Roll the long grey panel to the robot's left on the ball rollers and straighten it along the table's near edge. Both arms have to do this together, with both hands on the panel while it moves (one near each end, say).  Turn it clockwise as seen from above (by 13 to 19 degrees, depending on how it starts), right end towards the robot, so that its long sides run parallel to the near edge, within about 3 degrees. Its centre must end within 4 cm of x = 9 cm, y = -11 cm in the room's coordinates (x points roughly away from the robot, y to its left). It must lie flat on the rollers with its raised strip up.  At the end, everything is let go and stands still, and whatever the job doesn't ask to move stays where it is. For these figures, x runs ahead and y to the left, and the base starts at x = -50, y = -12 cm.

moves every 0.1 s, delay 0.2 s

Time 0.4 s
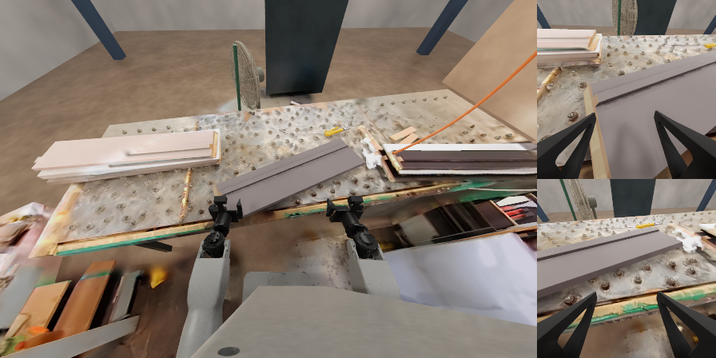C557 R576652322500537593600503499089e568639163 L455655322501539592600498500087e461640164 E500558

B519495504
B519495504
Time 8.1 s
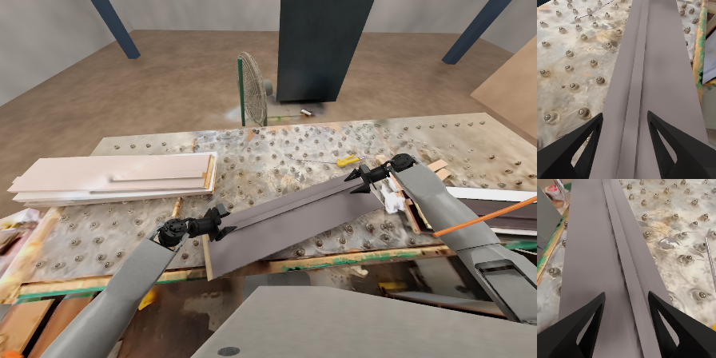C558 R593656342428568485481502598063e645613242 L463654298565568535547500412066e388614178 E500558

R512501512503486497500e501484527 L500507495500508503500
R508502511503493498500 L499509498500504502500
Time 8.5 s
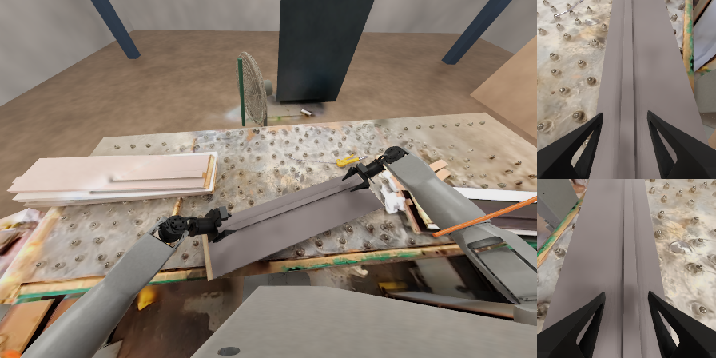C558 R594657344434570474464500593063e645609251 L463655296566570527537501407066e383610182 E500558

R501509499e509487503 L499506501
R503504501 L500507501
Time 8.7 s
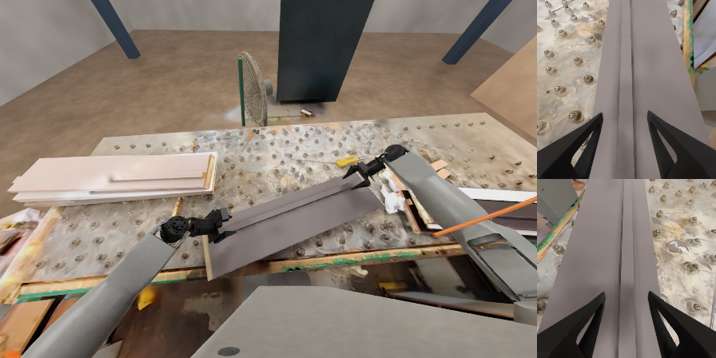C558 R594659345434570474463500593063e645607253 L463658295566571526537501407066e383610182 E500558

R506499506 L501508501
R503503503 L501508500
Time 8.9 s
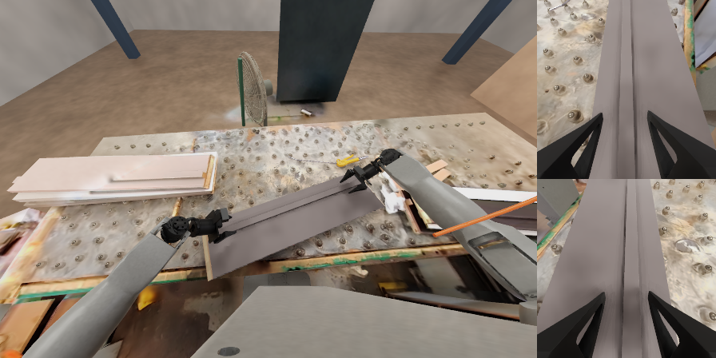C558 R594661344435570473463501593063e646606253 L463659295566571526537500407066e383610182 E500558

R501505500e506490503 L499504501
R500504499e507490503 L500502501
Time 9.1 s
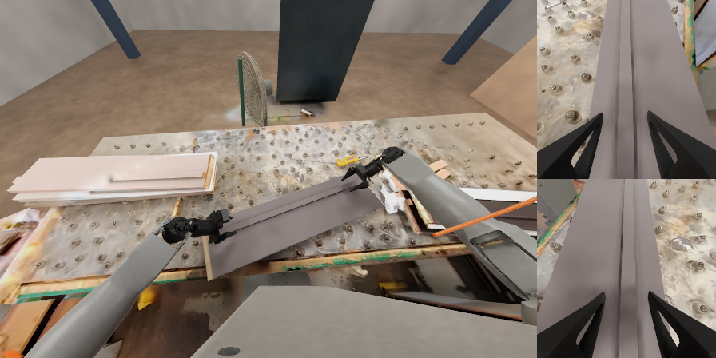C558 R595660345434571474463500593063e646605254 L463660295566571526536500407066e383611182 E500558

R503498501
R504493506
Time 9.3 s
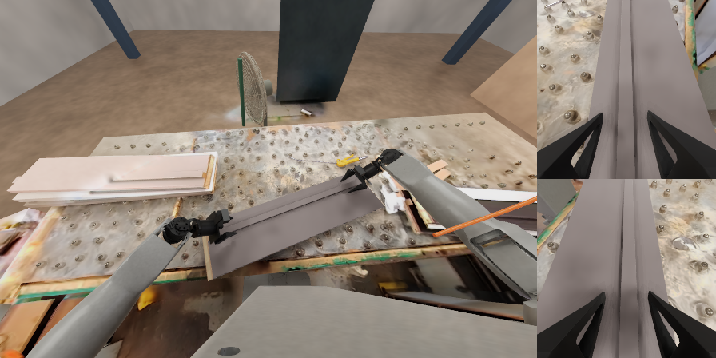C558 R593663344434570473463501593063e647604254 L463661295566571526536500407066e384611182 E500558

R503497503
hold
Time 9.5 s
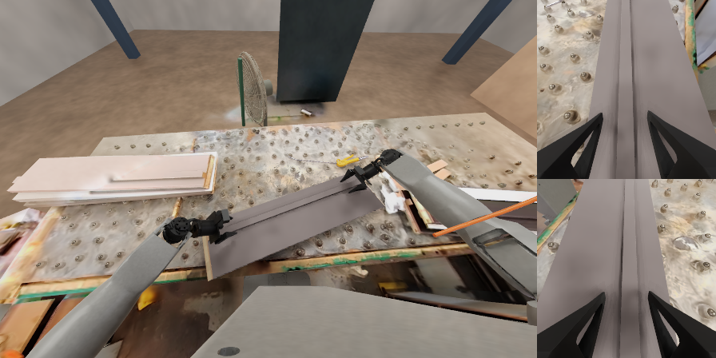C558 R594662345434570474463500593063e648603254 L463661295566571526536500407066e384611182 E500558

hold
hold
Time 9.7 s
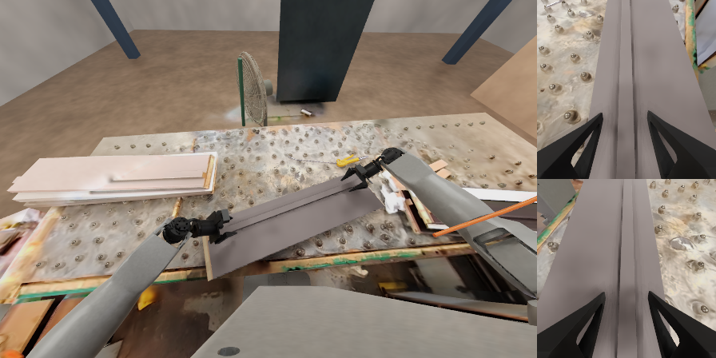C558 R594661346434570474463500593063e648603255 L463661295566571526536500407066e384611182 E500558

R500503499500500500488 L500503500500500500487
R500504499500500500488 L500506500500500500487
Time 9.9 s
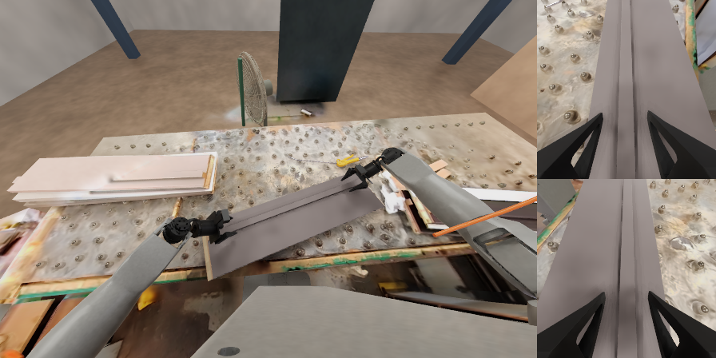C558 R594661346434570474463500593063e648603254 L463661295566571526536500407066e384611182 E500558

R500506499499500500493 L499508500500500500492
R500505500e504493503 L499507500
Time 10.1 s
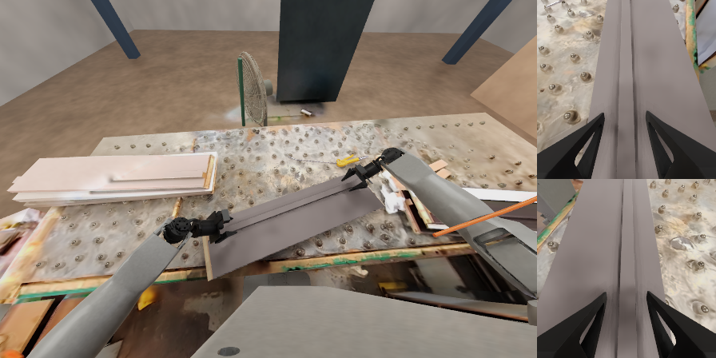C558 R595662345434570474463500593051e648603254 L463662295566571526536500407054e384611182 E500558

R499504500e505491504 L500506501
R501500503 L500506500
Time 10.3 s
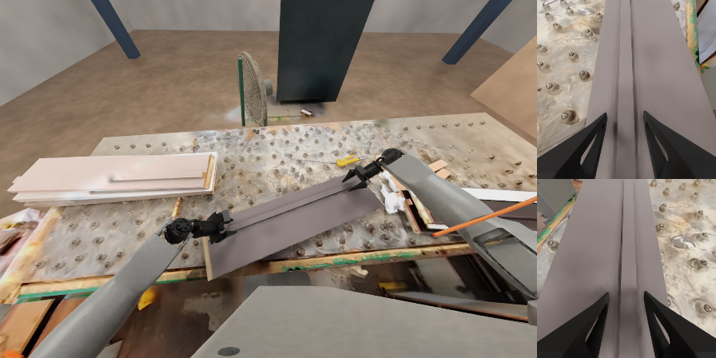C558 R595663345434570474463501593051e648603255 L463663295566571526536500407054e384612182 E500558

R503495506 L500504501
R501497504
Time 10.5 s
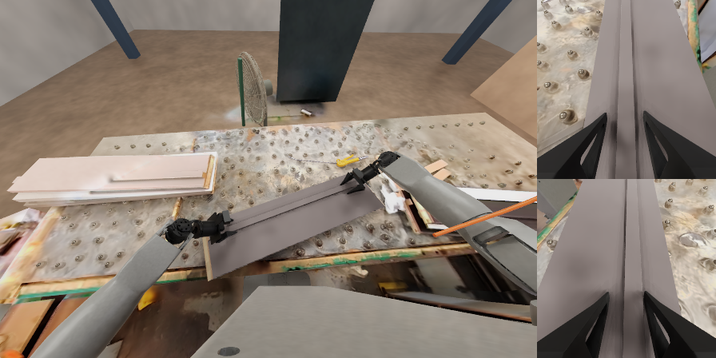C558 R594665344435570472463502593051e648601255 L463665295566571526536501407054e384612182 E500558

hold
hold
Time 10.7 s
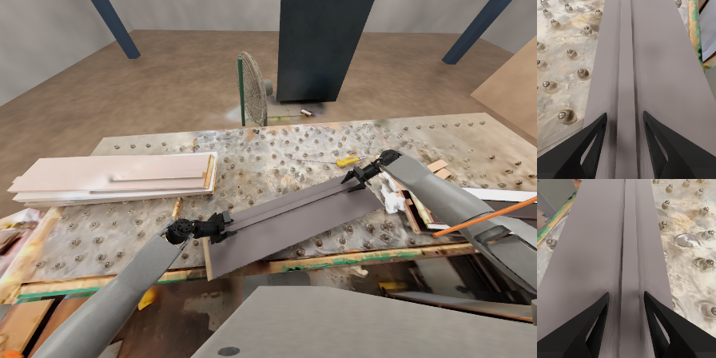C558 R595664345435571473463501593051e648601256 L463665295566571526536500407054e385612182 E500558

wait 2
R500502500501500500495 L500501500500500500495
R500504500500500500495 L500502500500500500495
R500503500500500500493 L500503500500500500493
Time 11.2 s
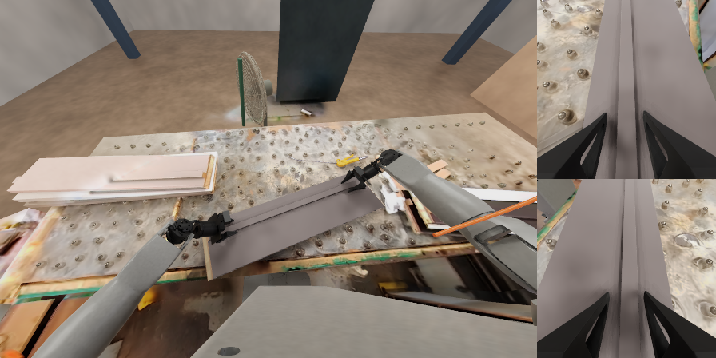C558 R595665345434571473463501593051e648601256 L463665295566571526536500407053e385612182 E500558

R500503500500500500493 L500503499500500500493
R500501499500500500493e504494502 L500501500500500500493
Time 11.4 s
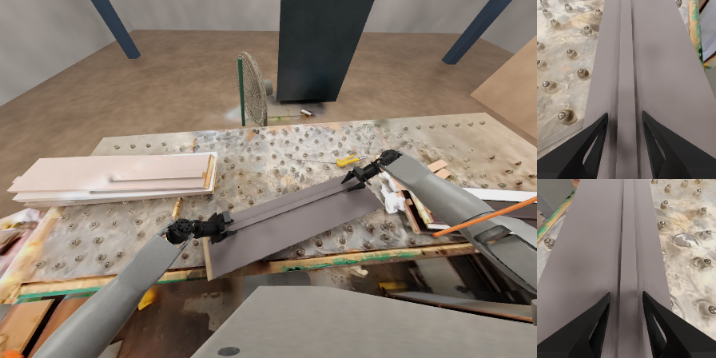C558 R595665345434571474463500593046e648601256 L463665295566571526536501407050e385612182 E500558

R499501499500500500493e504494502 L500500500500500500493
R501499501500500500493 L500501500500500500493
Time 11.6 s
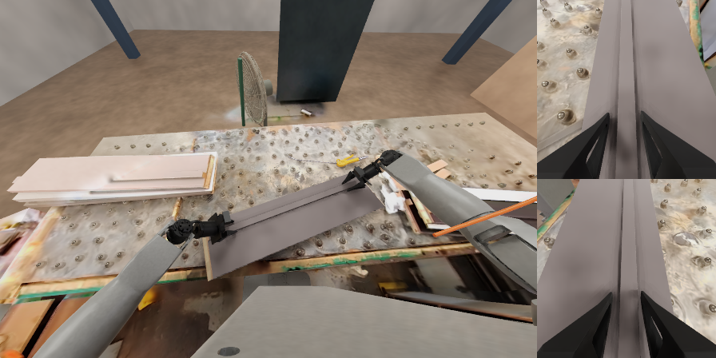C558 R594666345434570474463500593039e649600256 L463666295566571526536501407044e385612182 E500558

R502498501500500500493 L500501499500500500493
R499501499500500500493 L500501499500500500493
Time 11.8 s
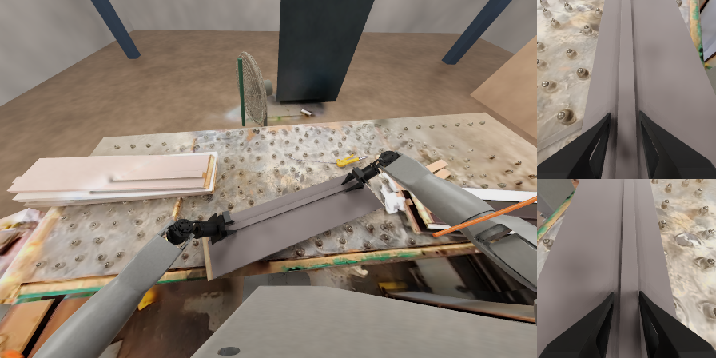C558 R594665345434570474464500593034e649600256 L463666295566571526536501407039e385612182 E500558

R500502499500500500493 L500500500500500500493
R500502499500500499493 L500500500500500500493
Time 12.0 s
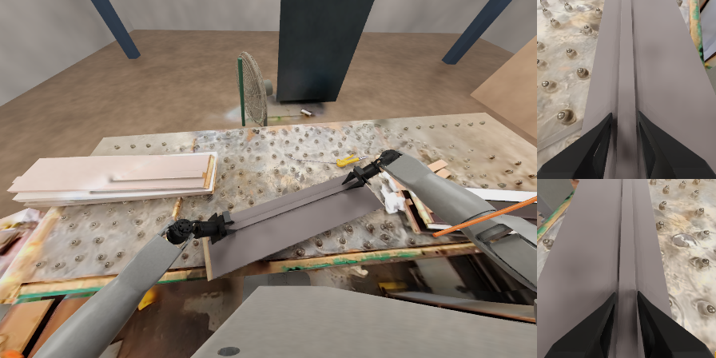C558 R595665346433570474464500593030e649600256 L463666295566571526536501407036e385612182 E500558

R500501499500500499493 L500500500500500500493
R501501499499500500495 L500500500500500500493
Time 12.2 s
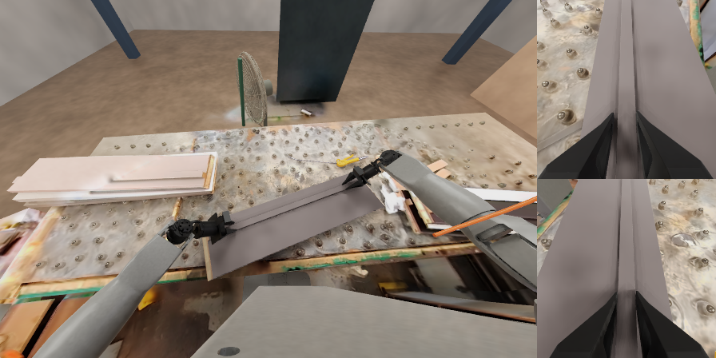C558 R594665346433570475464499593027e649600256 L463666295566571526536501407031e385612182 E500558

R501501499500500500495 L500500501500500500493
R500500498500499500507 L499500502501500500493
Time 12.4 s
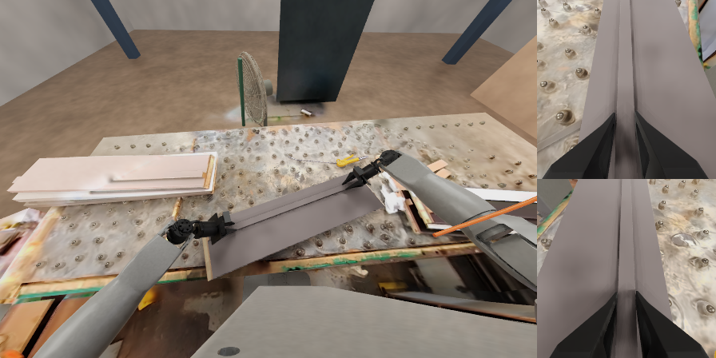C558 R594665346433570475464499593027e649600256 L463666295566571526536500407028e385612182 E500558

L499500501501500500495
L499500501500500500495
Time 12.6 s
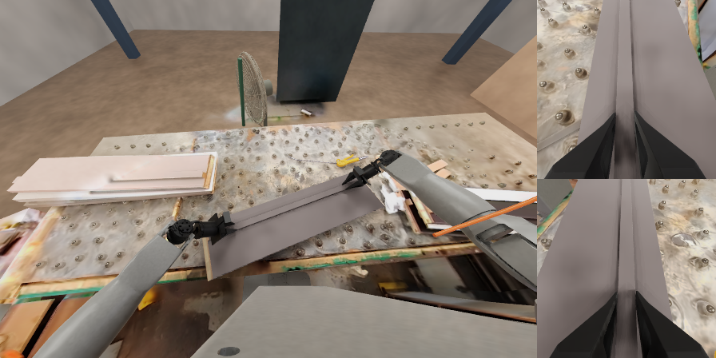C558 R594665346433570475464499593027e649600256 L463666295566571525536500407027e385612182 E500558

R501498499499500500490 L498498501500500500474
R502495499 L497495500
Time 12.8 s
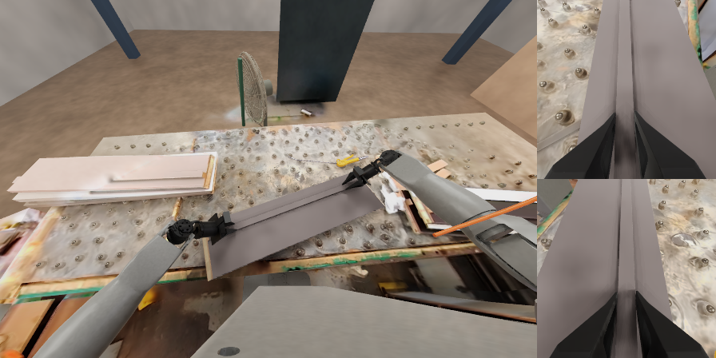C558 R594665346433570475464499593027e649600256 L463666295566571525536500407027e385612182 E500558

R501495497 L495495500
R500495495500501499490 L492495502500501500490
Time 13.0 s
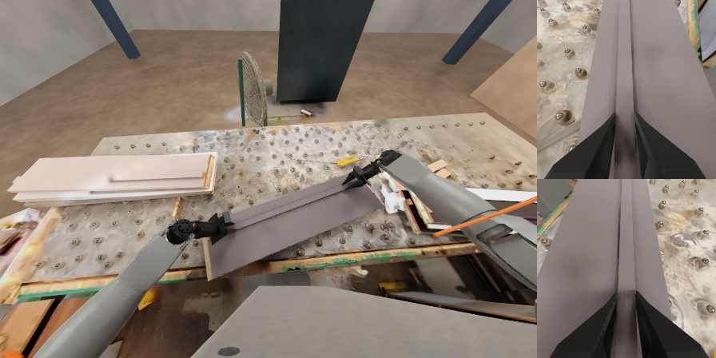C558 R594665346433570475464499593027e649599256 L463666295566571525536500407027e385612182 E500558

R498495493e510490494 L488496504500502500490
R497496491500502500490e511489493 L487496505500503500490
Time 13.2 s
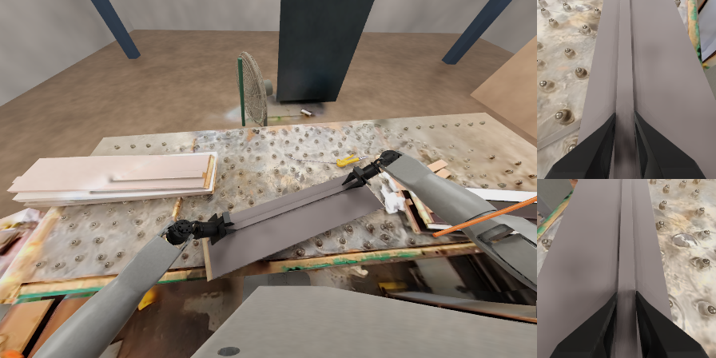C558 R594665345434571475464500593027e650599255 L463666294566571525536500407027e384612182 E500558

R497495493500503500490 L486496506
R496496492 L486496506501503501490
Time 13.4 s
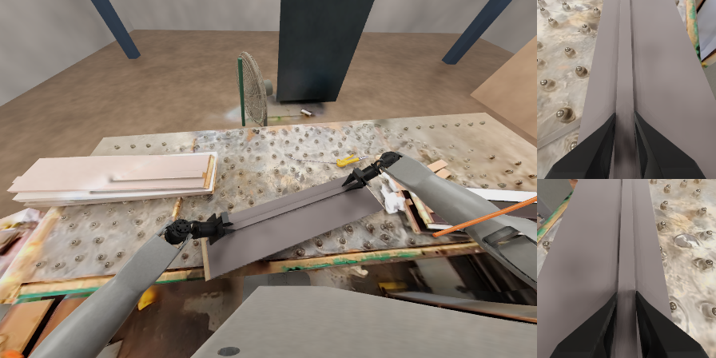C558 R593665343433571476466500594027e652597254 L461666295567570524534500406027e383611182 E500558

R495496491500502500490 L486496506500503501490
R495497491500503500490 L486496506500503501490
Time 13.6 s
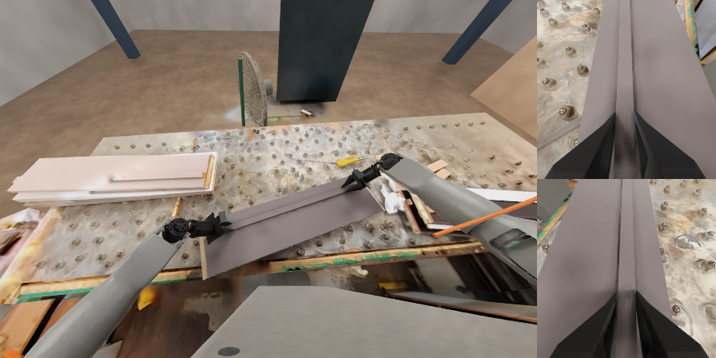C558 R592665341433571477467500595027e653596252 L459666295567570523533500405027e382610183 E500558

R495496491 L486495506500503501490
R495496491500502500490 L486496506500503501490
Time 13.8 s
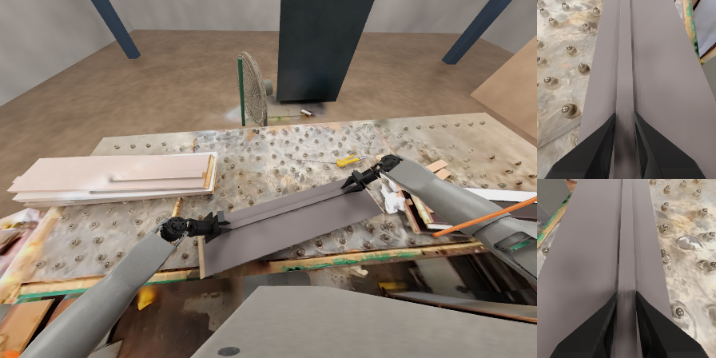C558 R591665340433571478469500595027e654596251 L457666295568570522531500405027e381609184 E500558

R494497491500503500490 L485496506
R494496491 L485496506500503500490
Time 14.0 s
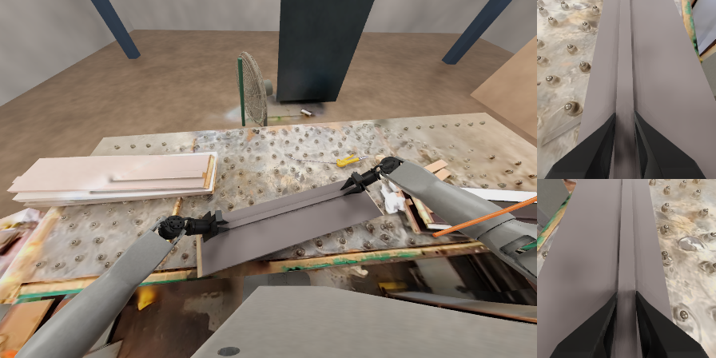C558 R590665338433571479471500596027e656595249 L456666296568570521530500404027e380608185 E500558

R494497491500502500490 L486496506
R494497491500503500490 L486496507501503501490
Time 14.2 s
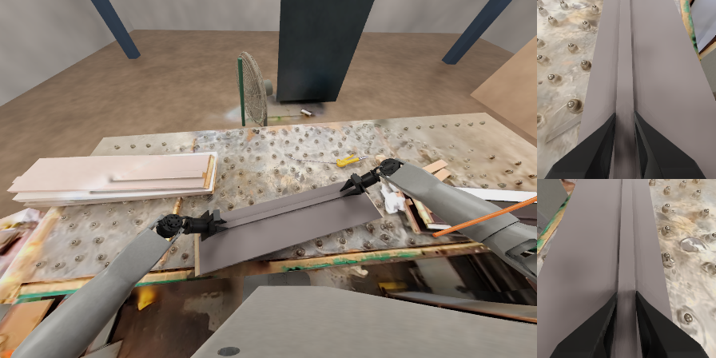C558 R589665336432571481472500596027e657594247 L453666296568570520528500404027e380607185 E500558

R494496491 L486496506501503501490
R494496492500502501490 L486496506500503501490
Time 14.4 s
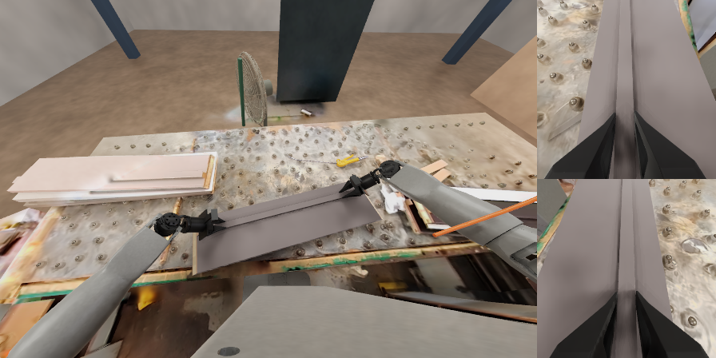C558 R587665333432571482474500597027e658594245 L451666297569570518526500403027e379606186 E500558

R493497492500503501490 L486496507
R493496491 L485496507500503501490
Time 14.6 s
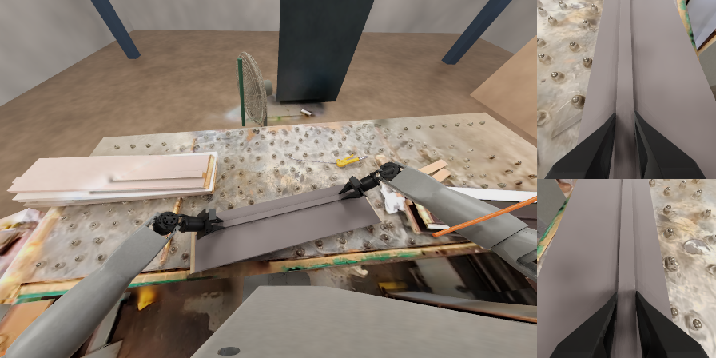C558 R586665332432571483476500597027e659593244 L449666298569570517524500403027e378606187 E500558

R493496491500503500490 L485496506500503501490
R492496491 L485495507500503501490
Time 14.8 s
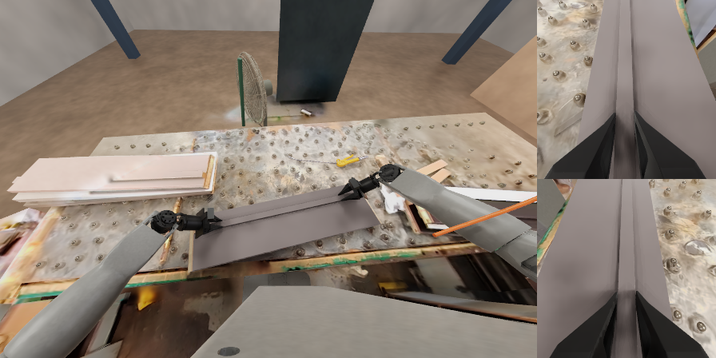C558 R585665330431571484478500597027e660592242 L447666298570570516522500403027e377605188 E500558

R492496491500502500490 L486496506500503501490
R493497491500502501490 L486496507
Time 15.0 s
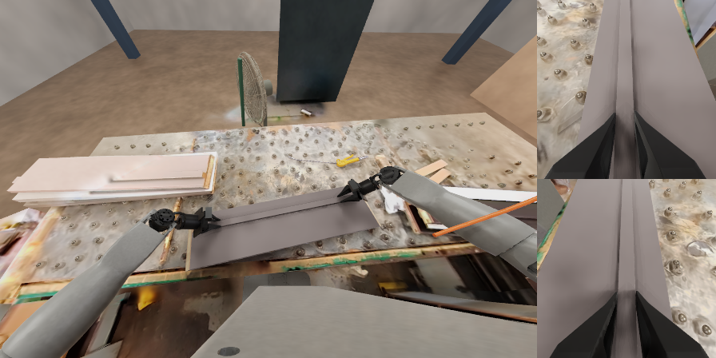C558 R583665328431571486480500598027e661592241 L445666299570570515520500402027e376604189 E500558

R493496491500503501490 L486496506500503501490
R493496491 L486496506500503501490
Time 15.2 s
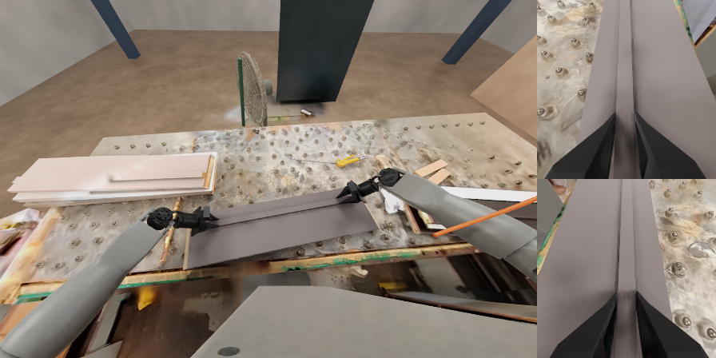C558 R582665326431571487481500598027e662591239 L443666299570570514519500402027e376604190 E500558

R492496491500503500490 L486496507500503501490
R492497491 L486496507
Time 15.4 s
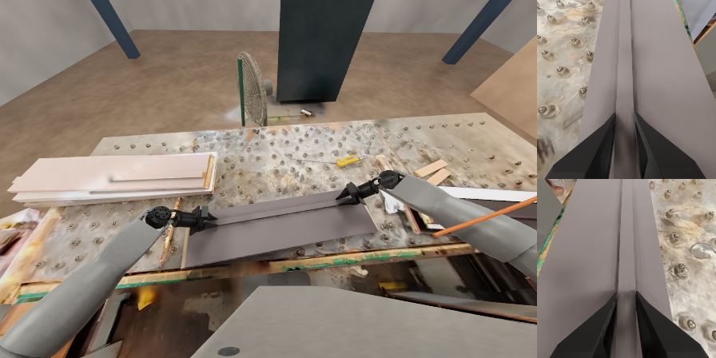C558 R581665324431571488483500598027e662590238 L442666300570570513517500402027e375603191 E500558

R492497491500502501490 L486496506500503501490
R492497492500502501490 L487496506500503500490
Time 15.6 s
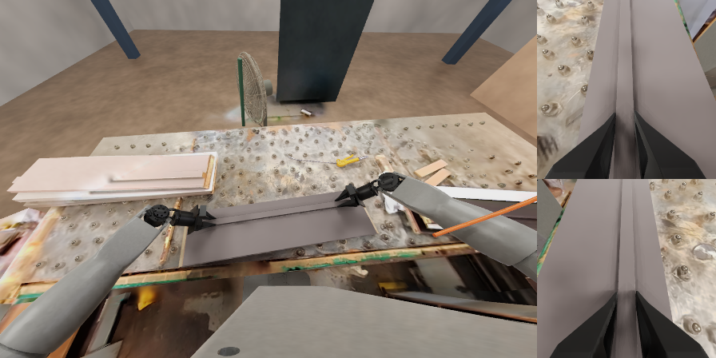C558 R579665322431571489484500599027e663590237 L440666300570570511516500401027e375603192 E500558

R495497495 L489496505
R496496495500502500490 L490496505500502501490
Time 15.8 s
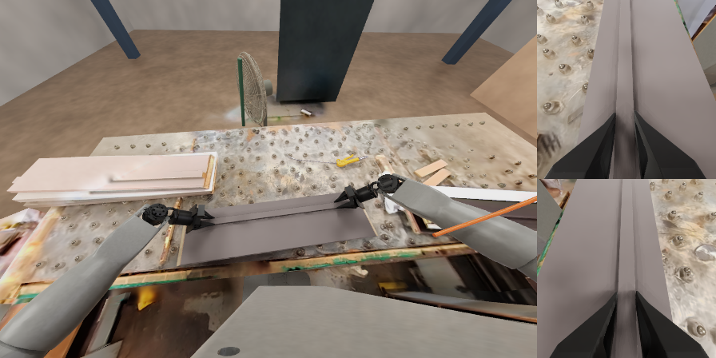C558 R577665320430571491486500599027e664589236 L438666301571570510514500401027e374602193 E500558

R500500500500500500490 L500500500500500500490 B500500500
R500500500 L500500500
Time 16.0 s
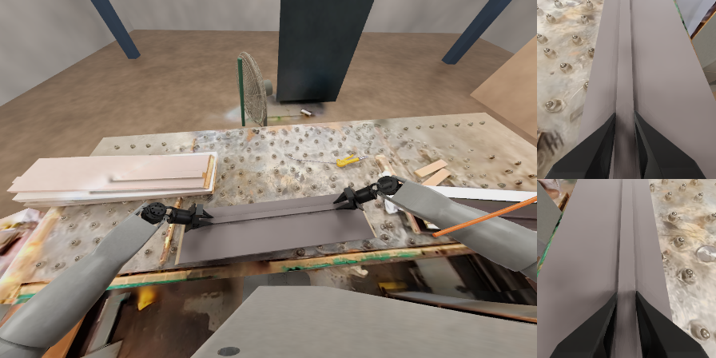C558 R577665320430571491487500599027e664589235 L437666301571570509513500401027e374602194 E500558

hold
R500498502
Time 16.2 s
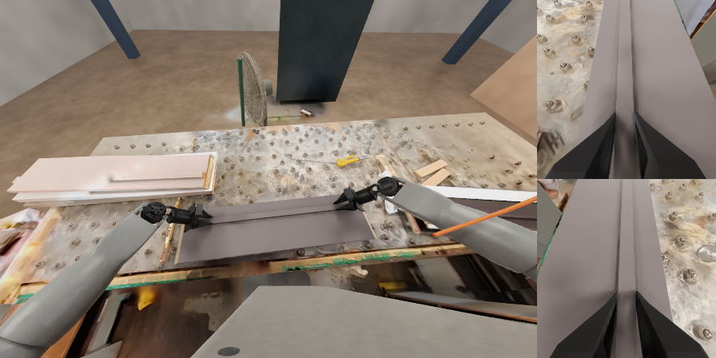C558 R577665319430571491488500599027e664588235 L437666302571570509512500401027e374602194 E500558

R500498502
R500497502 L497497500
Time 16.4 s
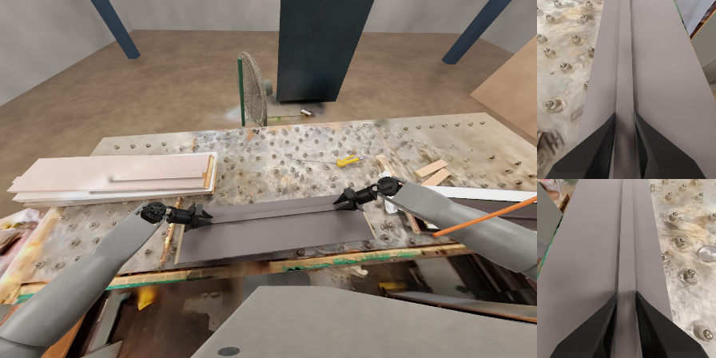C558 R577665319430571491487500599027e664588235 L437666302571570509512500401027e374602194 E500558

R501495501 L496496501
R501495500500501500490 L495496502500501500490
R500495499 L494496502
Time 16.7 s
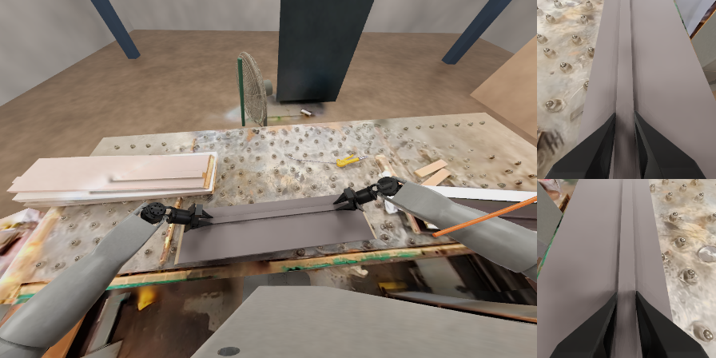C558 R577665319430571491487500599027e664588235 L437666301571570509513500401027e374602193 E500558

R498496497 L492496503
R496496497500502500490 L490496505500502501490
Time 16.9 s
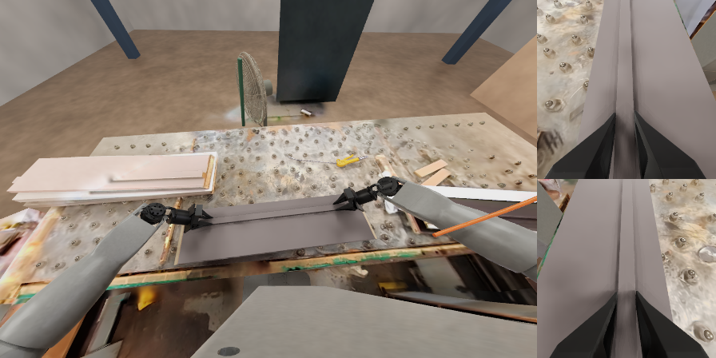C558 R576665318430571491487500599027e664588235 L437666301571570509512500401027e374602193 E500558

R497496498 L491497505
R496496497 L491497505
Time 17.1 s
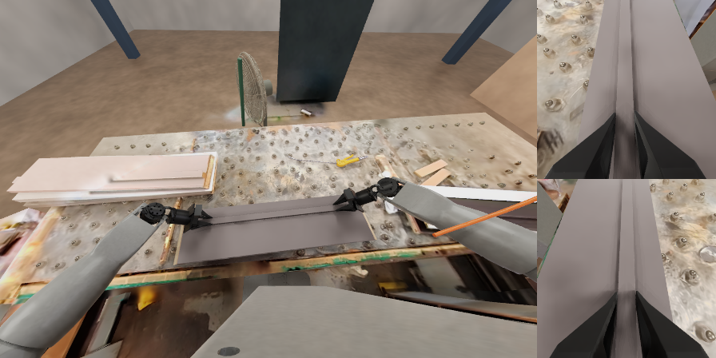C558 R576665318430571492488500599027e664588234 L436666301571570509512500401027e374602194 E500558

R496497497500502500490 L491496505500502500490
R497497498 L492497504
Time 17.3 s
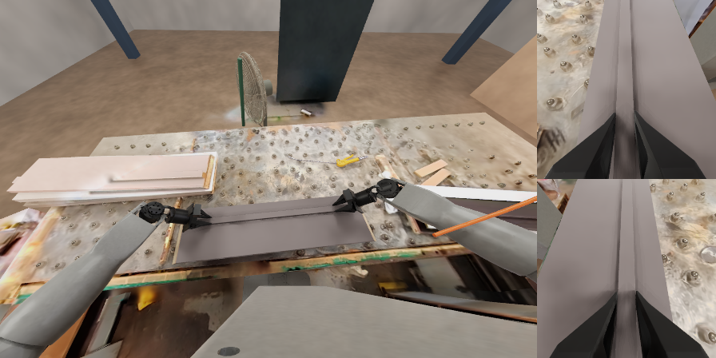C558 R575665317430571492489500599027e665588234 L435666301571570508511500401027e374602194 E500558

R498496500 L493497504
R500496502 L496496503
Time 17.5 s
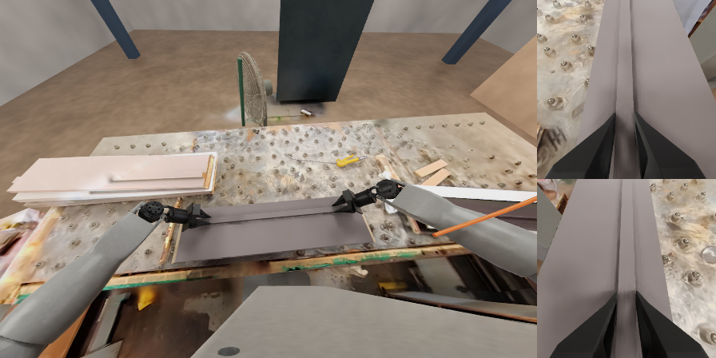C558 R574665316431572493490500599027e665587233 L434666302572569507510500401027e373602195 E500558

R500497502 L496497502
R501497502 L496497502
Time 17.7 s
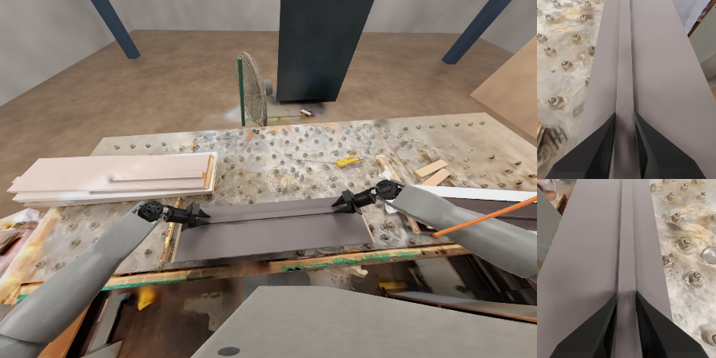C558 R574665316431572493490501600027e665587233 L434666302572569507510500400027e373601195 E500558

R500496502 L496496503
R500497501 L496497502
R500497501 L497497502
R501497502 L498497502
R501497502 L498497502
R501498502 L498497502
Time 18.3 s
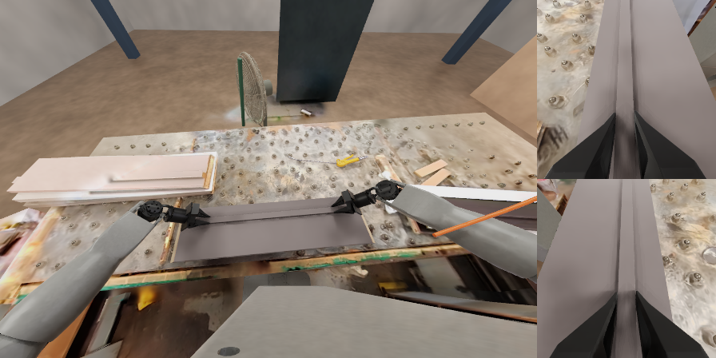C558 R574665316430571493490501600027e665587233 L434666302572570507510500400027e373601195 E500558

R501498502 L498498501
R502498502 L498498501
R502498502 L499497502
R501498502 L498497502
R501498502 L498497502
R501499502 L498498502
R501499502 L498498502
R501499502 L499498501
R501499502 L499498501
R501499502501500500539 L498498501500500501540
R501498502501500500539 L499497501500500500540
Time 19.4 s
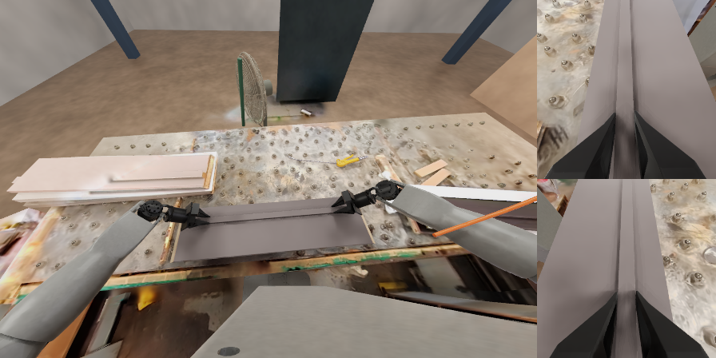C558 R574665315430571492490501600027e665587233 L434666302572570507510500400027e373601195 E500558

R500503502502500499529 L500498502500500500535
R495510494499499500509 L505505495499500499516
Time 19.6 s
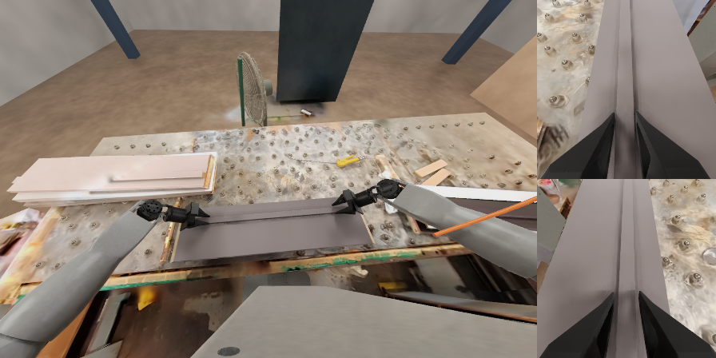C558 R575661318430571494491500600056e665586233 L431663304571570508510501400050e373601196 E500558

R495510492 L505507493499500499505
R496504497 L504505494
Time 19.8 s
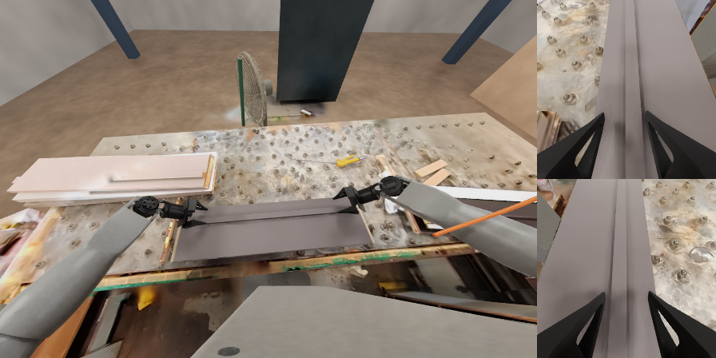C558 R576662318430572494491500600063e666586233 L431663305570571508509502400062e372600196 E500558

L502502498
hold
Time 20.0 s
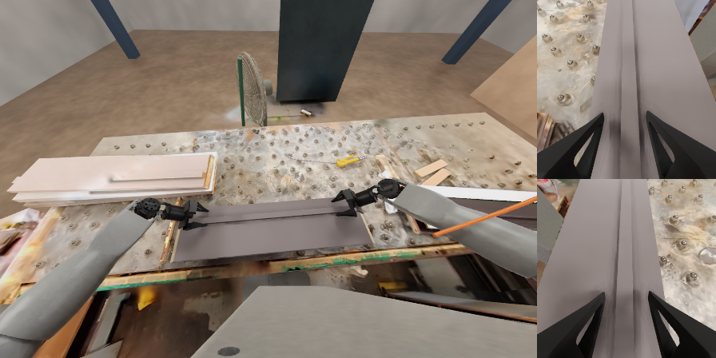C558 R574663316430571492490501600064e665587233 L432664303571570507510501400063e373601196 E500558

R502497501 L499496501
R503493501 L498493500
